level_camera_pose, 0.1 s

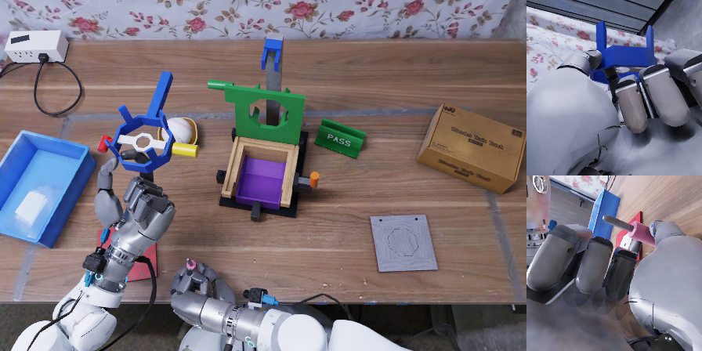R -146 803 208, -27 32 91, 96 15 23, 15, tips -43 -148 232, -42 -173 232, -19 -143 134, -1 -140 129, 18 -149 122. L -233 556 325, -13 -90 42, 89 8 44, 2, tips -51 159 219, -52 169 221, -29 149 127, -8 150 123, 8 157 114. Camera 863, -1 89 46, 100 1 0
R464701302473532591596515523015t500500500i500500500m500500500r500500500l500500500 L442639331487410542589508544002t500500500i500500500m500500500r500500500l500500500

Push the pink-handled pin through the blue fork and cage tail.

R464698302474531591596515523000 L442639331487410542589508544000
